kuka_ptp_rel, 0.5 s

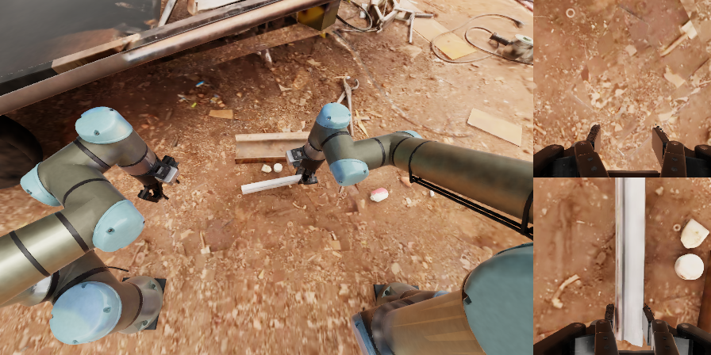R joints 105 -77 120 -132 -82 90, 415 -109 58, -5 14 -99, 96 28 -1, 31. L joints 52 -111 135 -115 -90 -108, 324 319 143, 0 0 -100, -94 33 0, 56. Camera 70 4 759, 44 1 -90, 2 -100 0

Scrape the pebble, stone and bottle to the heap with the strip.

R: PTP_REL {A1 -13.68, A2 0.89, A3 -3.37, A4 10.26, A5 -1.51, A6 -43.89}
R: GRIP(0.1)
L: GRIP(56.2)
